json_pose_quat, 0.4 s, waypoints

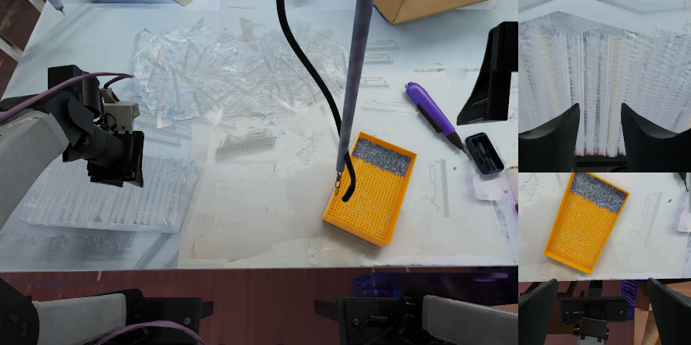R 267 -294 319, 48 1 -88, -1 -100 -1, 87. L 267 295 88, 20 -1 -98, -2 -100 1, 39. Camera 49 23 622, 40 0 -92, 0 -100 0
{"right": {"position": [0.267, -0.294, 0.319], "rotation": [0.005, -0.969, 0.008, -0.246], "gripper": 0.087}, "left": {"position": [0.267, 0.295, 0.088], "rotation": [0.005, 0.995, -0.009, 0.103], "gripper": 0.039}}

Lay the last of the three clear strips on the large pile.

{"right": {"position": [0.279, -0.275, 0.284], "rotation": [0.011, -0.982, 0.049, -0.182], "gripper": 0.040}, "left": {"position": [0.268, 0.295, 0.099], "rotation": [0.005, 0.994, -0.009, 0.108], "gripper": 0.055}}
